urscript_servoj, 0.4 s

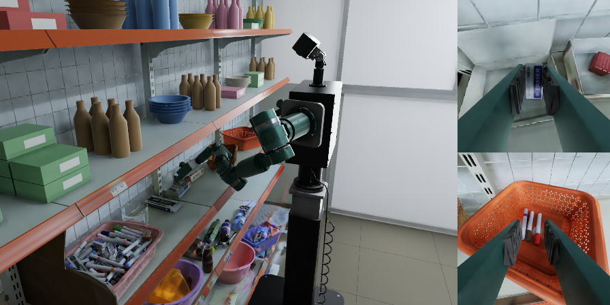R joints 104 -68 -27 -102 -147 -84 147, 459 -750 133, 81 -9 -58, -12 -99 -1, 28. L joints 32 109 -25 -36 -1 65 -72, 600 19 57, 71 -4 -70, -10 -99 -4, 20. Camera -225 1396 779, 35 -87 -34, -93 -37 0
servoj([1.8157, -1.1838, -0.4763, -1.7782, -2.5718, -1.4735, 2.5639]) # right
rq_move(166) # right
servoj([0.5582, 1.8988, -0.4423, -0.6262, -0.0114, 1.1404, -1.2487]) # left
rq_move(193) # left

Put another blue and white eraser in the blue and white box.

servoj([0.5517, 1.9146, -0.4332, -0.5754, -0.0165, 1.1015, -1.2534]) # left
rq_move(255) # left
